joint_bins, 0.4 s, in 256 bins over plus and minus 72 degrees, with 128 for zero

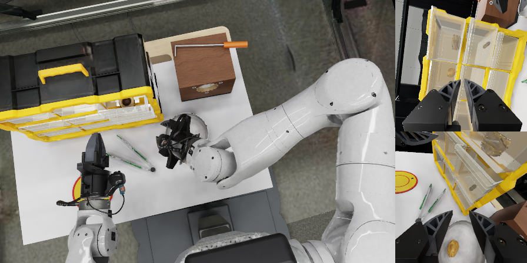R joints -5 -69 -36 -120 89 13 -53, 346 87 133, 56 48 -67, 81 -51 30, 37. L joints 142 -57 -96 -124 52 2 16, 358 260 202, 98 -16 -7, -10 -17 -98, 17. Camera 155 31 1025, 19 -4 -98, -21 -98 0

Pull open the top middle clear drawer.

105 107 141 150 148 122 120 169 124 145 111 148 127 91 157 85
